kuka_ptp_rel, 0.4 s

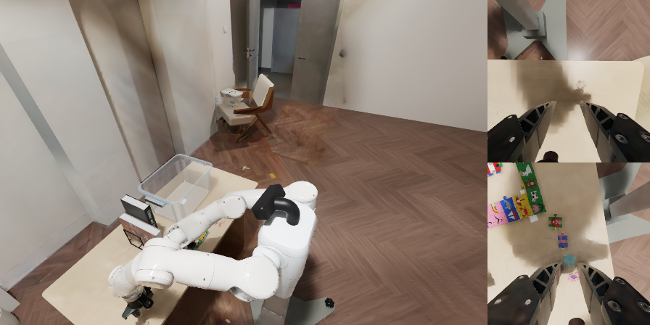R joints -4 -119 -62 -33 -86 -47 -41, 433 145 14, 0 -1 -100, -98 19 0, 28. L joints -31 -59 93 -80 29 -38 5, 419 393 72, 0 0 -100, -11 99 0, 39. Camera -158 501 1169, 43 -67 -61, -84 -54 0

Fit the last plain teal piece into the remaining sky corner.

R: PTP_REL {A1 -0.16, A2 0.00, A3 -0.06, A4 0.19, A5 -0.06, A6 0.06, A7 -0.08}
R: GRIP(27.9)
L: GRIP(39.7)
